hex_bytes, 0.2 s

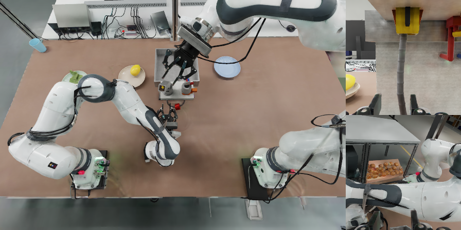R -20 484 331, -58 51 -63, -81 -33 48, 40. L -46 818 370, -3 -3 100, 100 0 3, 37. Camera 937, -1 94 35, 100 1 0

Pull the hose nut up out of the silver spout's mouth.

8008008008008008008857F07FF85D800800800920
